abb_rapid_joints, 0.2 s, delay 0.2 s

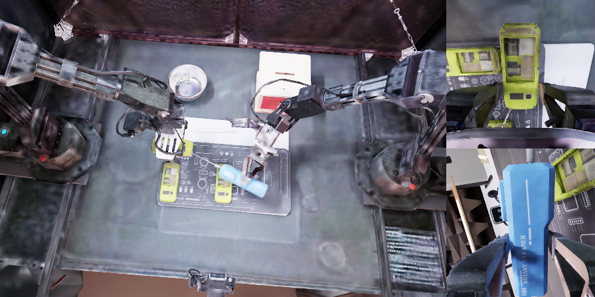R joints -17 15 36 83 58 -46, -67 -52 84, -74 48 -47, 40 -25 -88, 35. L joints 5 3 29 0 58 -175, 19 132 71, 0 0 -100, 100 -4 0, 46. Camera -293 4 865, 37 1 -93, 7 -100 2
T_ROB_R: MoveAbsJ [-16.7,15.1,35.6,83.2,58.2,-46.3], vmax, fine, tool0;
T_ROB_R: g_MoveTo 34.9;
T_ROB_L: MoveAbsJ [5.3,3.5,29.3,0.2,57.6,-175.1], vmax, fine, tool0;
T_ROB_L: g_MoveTo 46.2;

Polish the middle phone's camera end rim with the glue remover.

T_ROB_R: MoveAbsJ [-19.0,15.0,35.9,83.6,58.1,-45.8], vmax, fine, tool0;
T_ROB_R: g_MoveTo 0.0;
T_ROB_L: MoveAbsJ [5.3,3.5,29.3,0.0,57.6,-175.1], vmax, fine, tool0;
T_ROB_L: g_MoveTo 1.2;
